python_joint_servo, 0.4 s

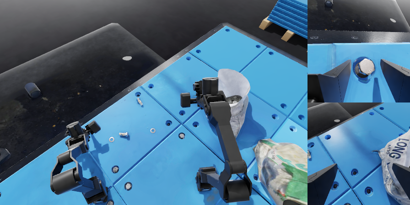R joints -1 71 72 -45 0 0, 350 -253 260, 73 -1 -68, -2 -100 0, 86. L joints 18 88 27 18 0 -17, 339 359 23, 69 22 -69, 48 -85 21, 45. Camera -101 -13 944, 54 -4 -84, -10 -99 -2
right.servo_j([-0.009, 1.232, 1.262, -0.784, 0.003, 0.007])
right.gripper.move(0.086)
left.servo_j([0.312, 1.534, 0.469, 0.310, 0.008, -0.288])
left.gripper.move(0.045)

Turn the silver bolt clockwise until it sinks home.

left.servo_j([0.313, 1.678, 0.939, -0.449, 0.009, -0.912])
left.gripper.move(0.044)
